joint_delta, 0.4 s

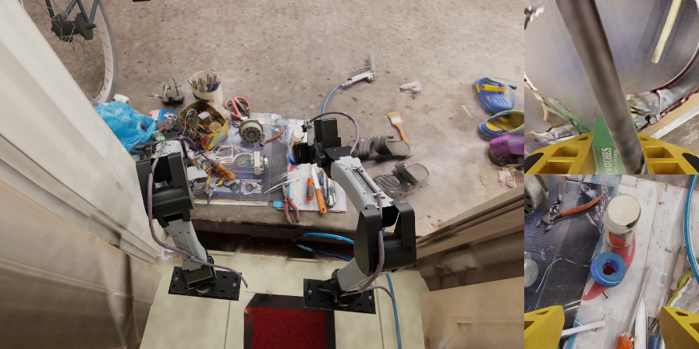R joints 15 92 67 -24 -1 -2, 417 -83 151, 62 20 -76, 30 -95 0, 61. L joints 21 111 69 -53 -9 69, 285 341 14, -13 13 -98, -75 -67 1, 18. Camera -132 33 924, 50 3 -87, 9 -100 2

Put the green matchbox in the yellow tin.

R500500500500500500501 L507444559435525505482
